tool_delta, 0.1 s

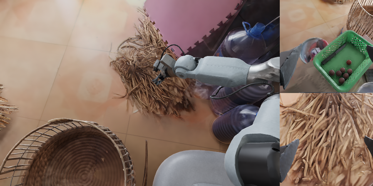R 94 955 482, -36 88 32, 52 -10 85, 92. L -143 466 -758, -66 59 46, 58 1 81, 92. Camera 1189, 0 93 36, 100 0 0

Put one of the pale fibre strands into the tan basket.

R499509528497495503487
